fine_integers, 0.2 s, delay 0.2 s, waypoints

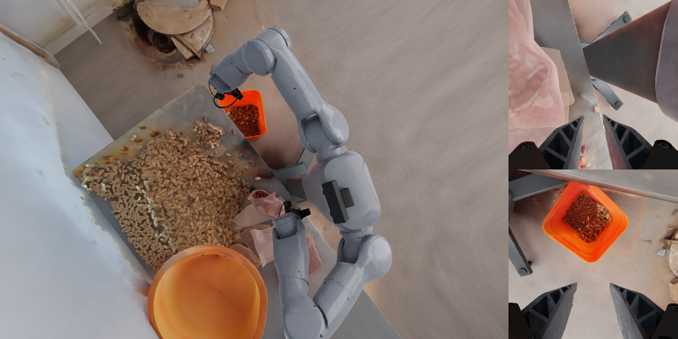R 215 -560 35, -12 -14 -98, 50 -86 6, 32. L 119 76 120, -26 -3 -96, -96 -7 26, 19. Camera 248 -114 1255, -1 -4 -100, -95 30 0
21510,-56008,3476,29263,7808,-2392,3222,11875,7559,11966,21443,-19885,-2523,1881

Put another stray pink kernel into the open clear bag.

21511,-56079,3476,29257,7794,-2371,3346,8584,10250,7584,22004,-18938,-2792,1922
